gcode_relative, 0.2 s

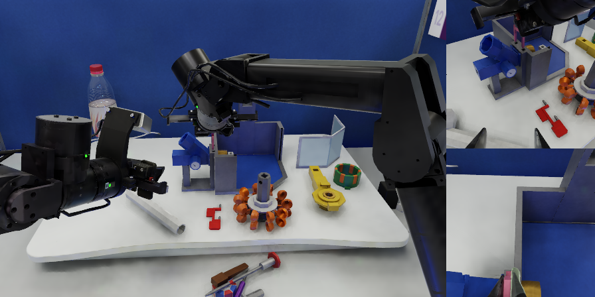R 463 6 148, 79 1 -62, 0 -100 -1, 4. L 301 117 152, 79 -51 -34, -54 -84 1, 37. Camera -209 29 465, 88 -6 -48, -7 -100 0

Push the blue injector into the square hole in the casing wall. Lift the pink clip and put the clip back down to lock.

T1 G91 G1 X-0.3 Y-0.1 Z-0.3 A0.0 B0.0 C0.0 S0.0
